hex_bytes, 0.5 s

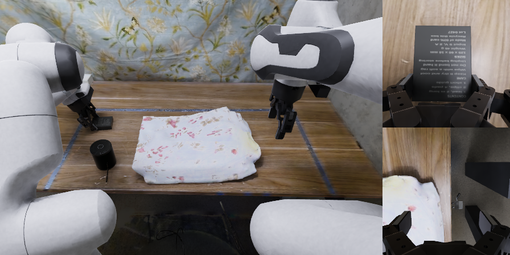R 245 463 502, -1 100 -3, -4 -4 -100, 85. L -439 745 824, 37 93 4, 12 0 -99, 67. Camera 766, 0 68 73, 100 -1 0

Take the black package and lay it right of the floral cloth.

7E77ED8008027F3800004C4F9974EB7DF80386BAFD
